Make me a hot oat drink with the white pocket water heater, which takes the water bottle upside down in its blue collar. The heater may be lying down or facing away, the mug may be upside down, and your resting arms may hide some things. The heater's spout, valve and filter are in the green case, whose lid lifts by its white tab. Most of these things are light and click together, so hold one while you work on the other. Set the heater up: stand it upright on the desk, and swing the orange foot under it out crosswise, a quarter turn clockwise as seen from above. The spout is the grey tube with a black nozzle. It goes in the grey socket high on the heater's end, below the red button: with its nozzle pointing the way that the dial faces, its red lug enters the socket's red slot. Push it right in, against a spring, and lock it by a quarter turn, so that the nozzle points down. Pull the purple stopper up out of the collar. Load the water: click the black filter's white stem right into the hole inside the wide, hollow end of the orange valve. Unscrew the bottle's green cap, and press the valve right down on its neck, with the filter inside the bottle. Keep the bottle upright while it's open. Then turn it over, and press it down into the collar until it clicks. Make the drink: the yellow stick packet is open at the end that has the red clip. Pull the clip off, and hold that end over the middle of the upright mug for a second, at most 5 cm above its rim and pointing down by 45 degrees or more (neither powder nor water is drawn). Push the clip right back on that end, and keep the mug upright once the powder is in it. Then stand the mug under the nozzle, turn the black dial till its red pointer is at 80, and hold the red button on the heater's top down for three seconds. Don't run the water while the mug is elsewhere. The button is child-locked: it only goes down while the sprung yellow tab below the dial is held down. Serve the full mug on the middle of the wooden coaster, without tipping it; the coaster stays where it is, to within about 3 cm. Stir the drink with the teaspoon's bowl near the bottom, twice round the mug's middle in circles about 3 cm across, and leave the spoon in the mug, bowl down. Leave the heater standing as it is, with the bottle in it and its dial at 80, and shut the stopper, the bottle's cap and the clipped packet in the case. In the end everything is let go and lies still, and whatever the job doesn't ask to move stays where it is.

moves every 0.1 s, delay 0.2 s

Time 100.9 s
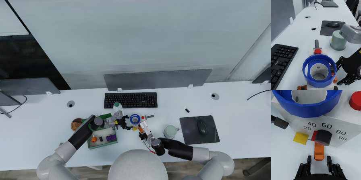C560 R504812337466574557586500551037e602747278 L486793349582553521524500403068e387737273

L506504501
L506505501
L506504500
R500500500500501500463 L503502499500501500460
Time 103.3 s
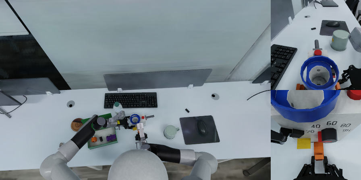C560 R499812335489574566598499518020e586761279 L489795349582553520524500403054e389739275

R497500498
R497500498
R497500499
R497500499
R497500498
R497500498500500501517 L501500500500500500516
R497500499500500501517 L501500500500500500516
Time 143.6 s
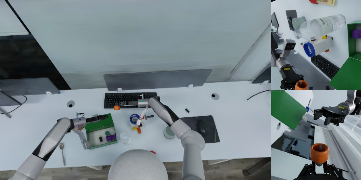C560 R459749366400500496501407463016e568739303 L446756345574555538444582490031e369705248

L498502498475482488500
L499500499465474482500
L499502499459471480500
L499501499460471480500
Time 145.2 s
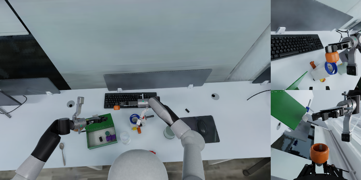C560 R459749366400500496501407463016e568739303 L442761344566562542575443466031e369707245

L483525488494486512500
L483525489494487512500
L483525488494487512500
L483526487494486512500
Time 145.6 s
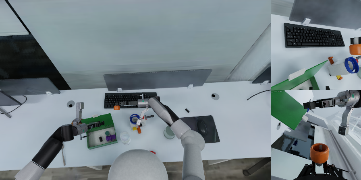C560 R459749366400500496501407463017e568739303 L435771340545576547588455487031e368707241

L487528482492486510500
L489530478490486508500
L495530475489487506500
L499529472489488504500
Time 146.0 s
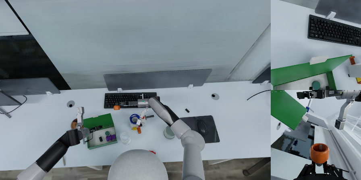C560 R459749366400500496501407463017e568739303 L427783333520587545594470514031e368707242

L501521478492492502500
L502519478492492500500
L502519477491491500500
L502519477492492500500e500508503
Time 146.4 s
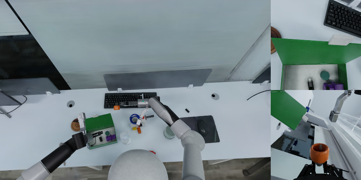C560 R459749366400500496501407463017e568739303 L427791324512592537592475531031e369708244

L502513485495495500500e500508501
L502514491496497500500
L501514496497498500500
L501514498
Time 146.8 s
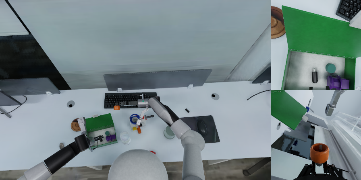C560 R459749366400500496501407463017e568739303 L428796319510594531590478538031e369710245

L500512498
L500510498499499500500
L499509498
L500509498498499500500
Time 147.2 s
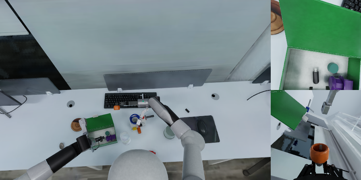C560 R459749366400500496501407463017e568739303 L428800319510595530589478539031e369711247

L500510498
L500508499
L499504498
L499502499
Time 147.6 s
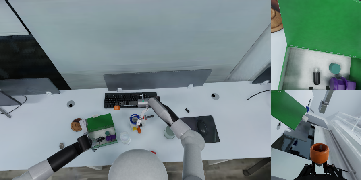C560 R459749366400500496501407463017e568739303 L429803319510595529589478540031e370712248

L499502499
L499502499
L499501499
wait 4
L500509500
L500515501
L501516501
L501511501
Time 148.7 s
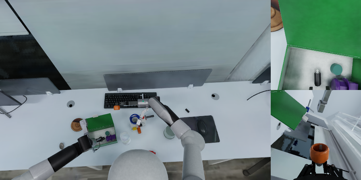C560 R459749366400500496501407463017e568739303 L429806319510595529589478541031e370712250

L501509501
L501508502
L501508502
L501507502
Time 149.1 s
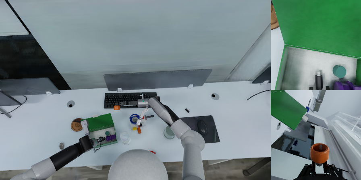C560 R459749366400500496501407463017e568739303 L429809320510595529589479541031e370714251

L501507502e501509502
L501507502e501509501
L501505500500499500469
L501503499500499500469
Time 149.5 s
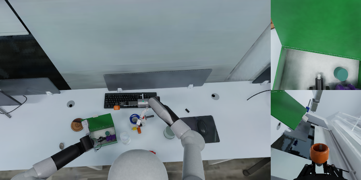C560 R459749366400500496501407463016e568739303 L429812321510595529589479541031e371715252

L502501499499500500481
L501501499499501500483
L501501499500501500483
L502501499500500500482
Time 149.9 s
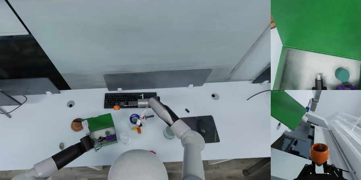C560 R459749366400500496501407463017e568739303 L429812321509595529589479541018e371716253

L501501499
L501501498
L501501498
L501501498
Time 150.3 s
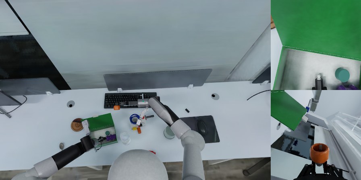C560 R459749366400500496501407463017e568739303 L429812321509595529589479541018e371716252

L501501498
L501501498
L501501499
L501501499
L500484494
L499468489
L501455499504502499490
L506454507506504497490
L517456520510507495490
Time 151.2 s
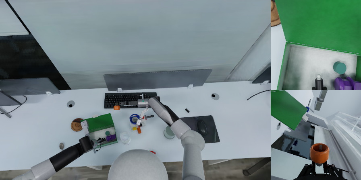C560 R459749366400500496501407463017e568739303 L430801317511595529589478539018e370713248

L526458531513509494490
L532459534514511494490
L534459533514512495490
L535458529514512495490
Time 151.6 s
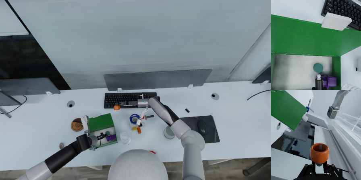C560 R459749366400500496501407463017e568739303 L441786327524588541591465522018e369711247

L536457527514513495490e503506512
L536457524514513495490e503507512
L536460520513512495490
L528466518511510497490
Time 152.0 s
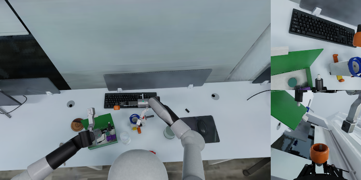C560 R459749366400500496501407463017e568739303 L454771336536579550590457501018e370712252

L522470519509508498490
L511480517505504499490
L504488513503501499490
L500492510
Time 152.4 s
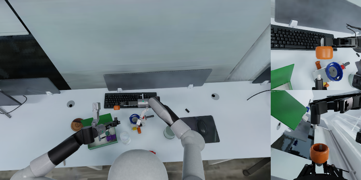C560 R459749366400500496501407463017e568739303 L463761341545572553588455486018e372713256

L500493510
L500492510
L500492510
L500494507e502506503
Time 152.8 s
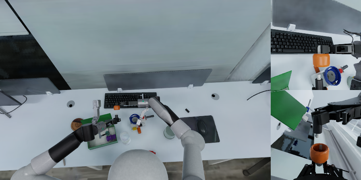C560 R459749366400500496501407463017e568739303 L463760344545571554588454486018e373713259

L500495504e501506501
L500498502
L500498502
L500498502
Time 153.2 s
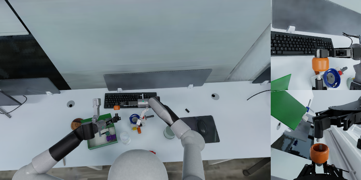C560 R459749366400500496501407463017e568739303 L463759346545571554588454486018e373714260

L499498502
L499497502
L499497502
L499497502
L499497502
L499497502
L499498502
L499499502
L499499501
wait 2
L501497504
L502495507
L503494507
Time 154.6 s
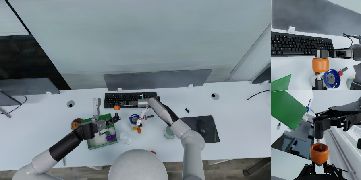C560 R459749366400500496501407463017e568739303 L463758347545571554588455486018e373714260

L502496504
L501498502
L501498504
L501497507
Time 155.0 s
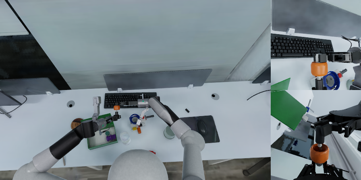C560 R459749366400500496501407463017e568739303 L463757348545571554588455486018e374714262

L500496509
L500495510
L501495510
L501495510e504507507
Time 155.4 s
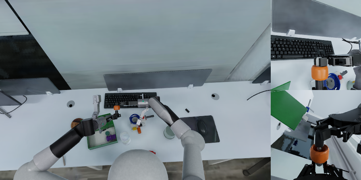C560 R459749366400500496501407463017e568739303 L463756351545571554588455486018e375715264

L501496509e504507507
L500497509
L499496510
L499496511
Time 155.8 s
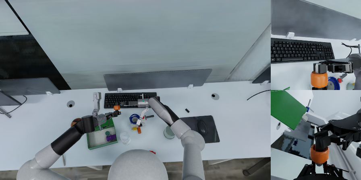C560 R459749366400500496501407463017e569739303 L463755354545571554588454486018e376716266

L499495511
R498499497 L498494512
R497500495 L497494511
R497500493 L496493512e503506505
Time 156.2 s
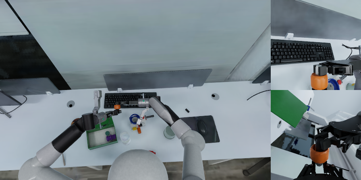C560 R460749367400500498501407462016e569739303 L464754356546571553588454485018e377716268

R496501492 L500500500500500500490
R495501491 L500500500
R495501492
R496500493 L499498503
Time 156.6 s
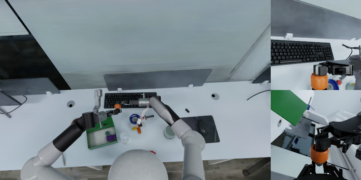C560 R461749367400500498500407462016e569739303 L465754356546572552588454485018e378718269

R496500493 L499498503
R496500493 L499498503501500500516
R496500493 L499498503501500500516
R496500494 L499498503500499500514
R497501496 L499498502
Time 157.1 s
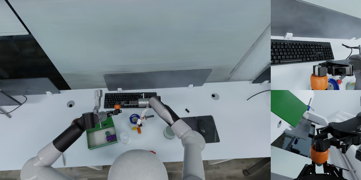C560 R460749367400500497501407463016e569739303 L464754356546572552588455484031e378718269

R497501496 L500498502
R497501497 L500498502
R497501497 L500498502
R497501497 L492492491502500500536
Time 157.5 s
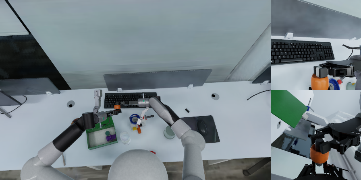C560 R460749367400500497501407463016e569739303 L464754356546572552588455485033e377717267

R498502497 L484487479503500500536
L485489481502500500525
L479499485506500501507
L472505486510500501500
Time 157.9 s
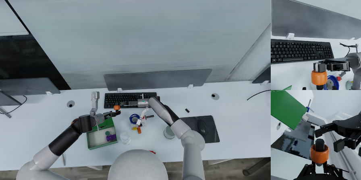C560 R460749366400500496501407463016e569739303 L460751351546571554588455484068e374715260

L466510484510499502500
R501492496505501500490 L469515485510500502500
R503484492510501500490 L470522484510500502500
R506479491512502500490 L470526483510499502500
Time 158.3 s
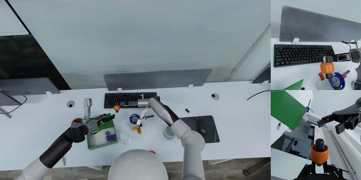C560 R459749365400501496501408461016e570739303 L449752346546561565588460475068e369712244

R506481491512502499490 L476529481509499502500
R506483489512502499490 L482533479508500502500
R506483489512502500490 L485535478507500502500
R505489493507501500490 L490525484503500501500
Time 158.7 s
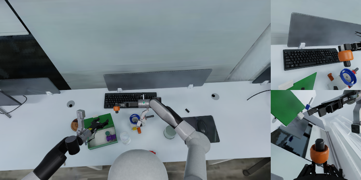C560 R461740360400502499499418443016e578739301 L439763340544550575590468469068e368706229

R505493491507501500490 L495524482504500500500
R506492487511502499490 L498525480509500501500
R508491483512502499490 L498534472508500501500
R506494490507501500490 L499523481503500500500
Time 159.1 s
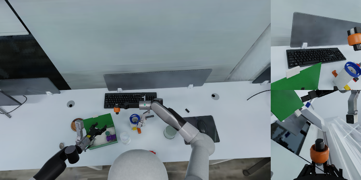C560 R462737356400502501498424435016e583738299 L437770334543542580590473466068e369703226

R506497488507501500490 L505521480503500501500
R508497482510502500490 L513517476508500501500
R510497478512502499490 L518524468508501500500
R507499487507502499490 L512517479504501500500
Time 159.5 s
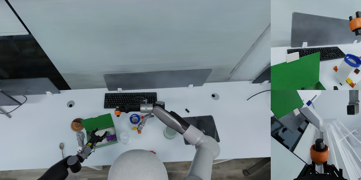C560 R464735348400502503496435424016e589739295 L439778325542533585590480462068e368705228

R506499487507502500490 L515515480503500500500
R507499482510502500490 L521511478508500501500
R509500478511502499490 L528516472508501500500
R507500487507501499490 L518513481503501500500
